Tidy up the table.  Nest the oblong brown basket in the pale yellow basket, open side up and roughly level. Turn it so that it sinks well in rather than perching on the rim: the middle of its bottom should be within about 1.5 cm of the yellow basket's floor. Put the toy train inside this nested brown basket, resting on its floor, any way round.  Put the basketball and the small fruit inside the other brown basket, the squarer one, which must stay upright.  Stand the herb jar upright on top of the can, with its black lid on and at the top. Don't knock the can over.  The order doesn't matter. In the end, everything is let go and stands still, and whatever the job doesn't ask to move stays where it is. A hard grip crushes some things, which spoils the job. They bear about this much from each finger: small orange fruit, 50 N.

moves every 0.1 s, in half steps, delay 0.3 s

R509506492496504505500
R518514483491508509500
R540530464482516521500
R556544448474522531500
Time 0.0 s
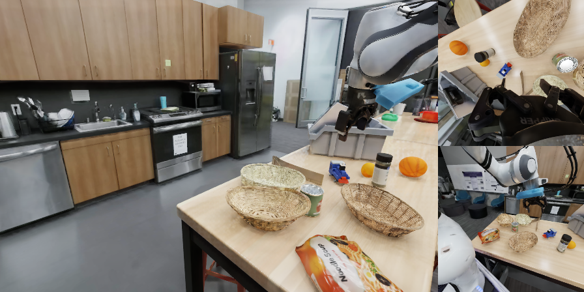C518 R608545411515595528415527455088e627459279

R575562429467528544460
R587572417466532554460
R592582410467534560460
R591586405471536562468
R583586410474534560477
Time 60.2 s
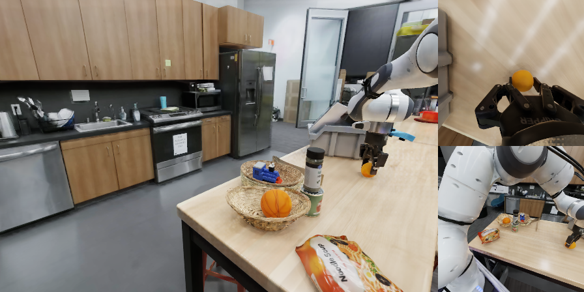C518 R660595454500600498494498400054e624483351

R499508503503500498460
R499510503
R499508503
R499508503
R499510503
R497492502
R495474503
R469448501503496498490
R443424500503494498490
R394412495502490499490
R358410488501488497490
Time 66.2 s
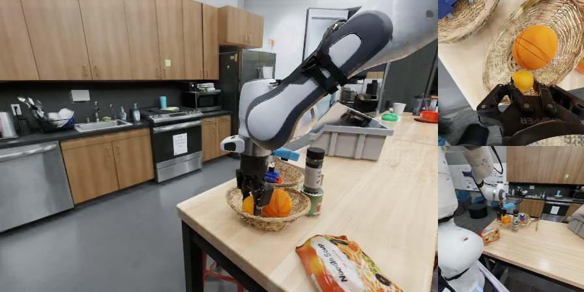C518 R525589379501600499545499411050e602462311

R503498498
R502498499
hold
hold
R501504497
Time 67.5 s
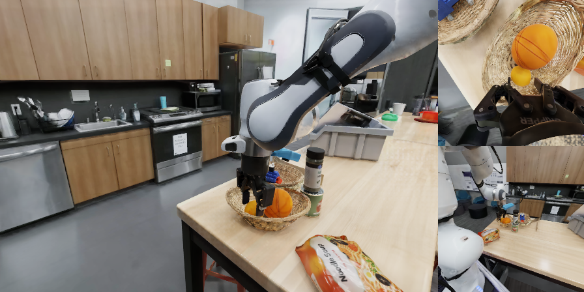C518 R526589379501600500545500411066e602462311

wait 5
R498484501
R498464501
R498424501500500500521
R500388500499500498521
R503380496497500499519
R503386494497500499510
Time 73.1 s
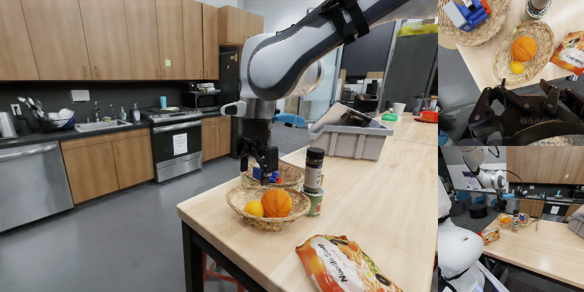C518 R526566379501600499545499411089e609459303

done
